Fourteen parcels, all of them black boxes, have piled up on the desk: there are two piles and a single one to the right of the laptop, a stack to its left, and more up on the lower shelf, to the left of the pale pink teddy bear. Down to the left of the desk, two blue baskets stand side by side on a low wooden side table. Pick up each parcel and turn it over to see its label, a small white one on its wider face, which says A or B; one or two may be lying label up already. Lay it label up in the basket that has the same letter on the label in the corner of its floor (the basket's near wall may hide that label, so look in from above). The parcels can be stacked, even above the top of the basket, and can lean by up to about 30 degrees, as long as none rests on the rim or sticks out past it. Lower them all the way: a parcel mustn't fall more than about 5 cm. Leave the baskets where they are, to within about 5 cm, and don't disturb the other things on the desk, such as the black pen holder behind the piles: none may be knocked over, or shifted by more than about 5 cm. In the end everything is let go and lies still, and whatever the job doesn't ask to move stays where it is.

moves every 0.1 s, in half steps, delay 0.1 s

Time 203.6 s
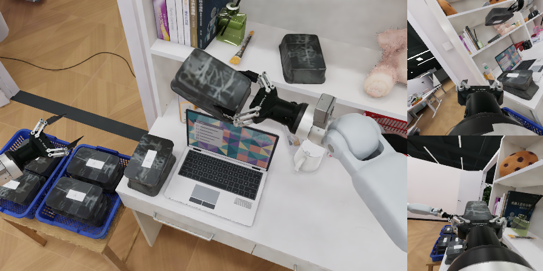C555 R504636375413502550549483586101e607639256 L404694391569507572559551438081e351666248

R427502508512486504490e460532551 L539486504501506477500
R427504508512484504490e456534551 L537484504501508478500
R427496510513484506490 L537486504501508477500
R430498511512486504490 L537488504501506477500e542550513
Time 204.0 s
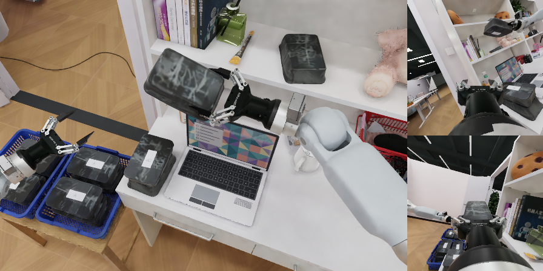C555 R489636376408495540540476589101e599644266 L413690392573493568564540435081e357674251

R434498510512488504490 L537490503501504478500e547552509
R458502508507492502490 L518492504500502487500
R464504506504494501490 L516494503501504489500
R465500508507494502490 L518494503500504487500
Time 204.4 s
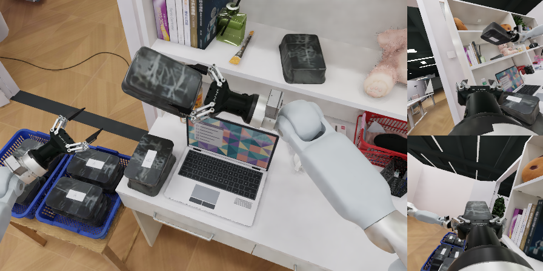C555 R478636377406490532533471590101e591646274 L419687392574483565567532433081e364682253

R459500503507492502490e465518527 L522498501501504489500e534532506
R470504504505494503490e471516520 L515498501499502492500e533530504
R477500506503496503490 L509494503499500492500
R480500504503496501490 L507496502
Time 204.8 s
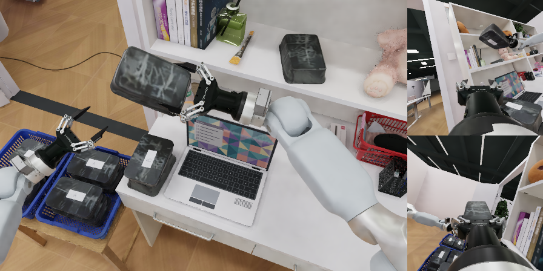C555 R471636377405487527530467590101e586648278 L423686393573477564568527432081e369687255

R482500502 L509498501501502496500
R484498501503496501490 L509498501e523518505
R482498502 L508502499499502496500e527520504
R486498503503498501490 L503498501
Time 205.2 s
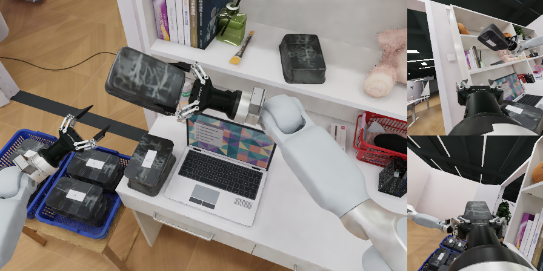C555 R468636378404486524528466590101e583649280 L425685393573474563568525431081e372689256

R490498501 L503500501501500496500
R491500503502498499490 L503500501
R492500501
R496500501
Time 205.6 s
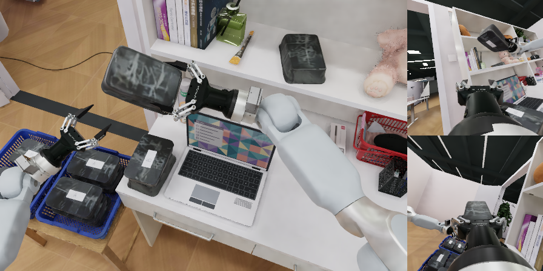C555 R467636378404485523527466590101e581649282 L425684393573472563569524431081e374691256

hold
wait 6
L501496497497502499500
L504492494494502496500
L516476484487500487500
